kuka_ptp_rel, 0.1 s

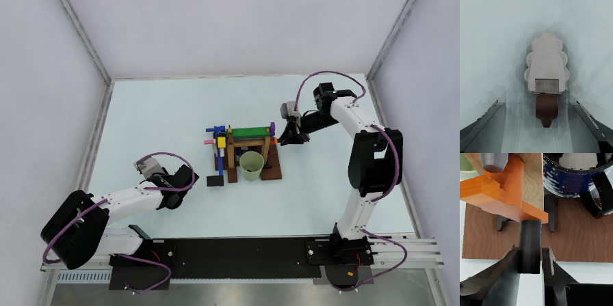R joints 5 109 84 -64 -59 -88, 341 -148 129, -6 86 -51, 100 7 0, 12. L joints -39 73 26 -33 -50 -75, 211 274 28, 58 51 -63, 65 -76 -2, 41. Camera -185 7 961, 50 2 -87, 0 -100 -3

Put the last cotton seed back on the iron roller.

R: PTP_REL {A1 -0.02, A2 0.00, A3 -0.05, A4 0.00, A5 -0.05, A6 0.00}
R: GRIP(0.0)
L: PTP_REL {A1 0.00, A2 -0.01, A3 0.04, A4 -0.08, A5 -0.02, A6 0.00}
L: GRIP(40.8)
